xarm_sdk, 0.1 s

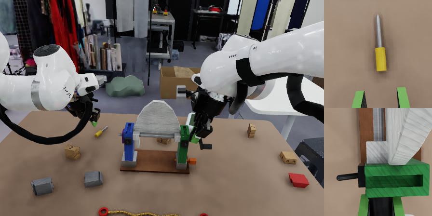R 498 -123 146, 4 26 -96, 100 -1 4, 25. L 630 261 97, 38 -14 -91, -34 -94 1, 36. Camera -115 16 593, 87 -3 -49, -1 -100 6
right.set_servo_cartesian([498.2, -123.2, 145.8, 177.5, -15.3, 90.3])
right.set_gripper_position(246)
left.set_servo_cartesian([629.8, 261.4, 96.7, 179.6, -24.2, -19.7])
left.set_gripper_position(348)

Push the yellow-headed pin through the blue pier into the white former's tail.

right.set_servo_cartesian([498.0, -123.3, 145.7, 177.5, -15.2, 90.5])
right.set_gripper_position(1)
left.set_servo_cartesian([640.2, 257.8, 71.6, 179.6, -24.1, -19.7])
left.set_gripper_position(349)
